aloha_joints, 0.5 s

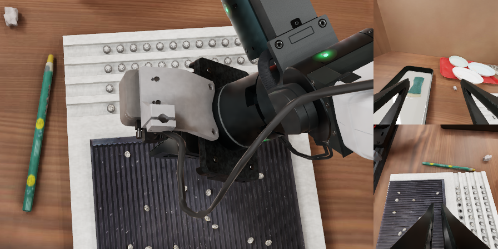R joints 30 89 43 -24 -34 -58, 215 -16 61, -4 63 -78, 100 7 1, 14. L joints 5 2 1 -5 3 -5, 243 265 178, 100 5 -9, 6 -99 11, 95. Camera 4 8 730, 33 -7 -94, 1 -100 7
[0.083, 0.030, 0.024, -0.084, 0.046, -0.095, 1.00, 0.526, 1.561, 0.754, -0.420, -0.598, -1.019, 0.15]

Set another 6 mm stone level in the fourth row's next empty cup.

[0.083, 0.030, 0.024, -0.084, 0.046, -0.095, 1.00, 0.544, 1.483, 0.640, -0.420, -0.684, -1.100, 0.15]
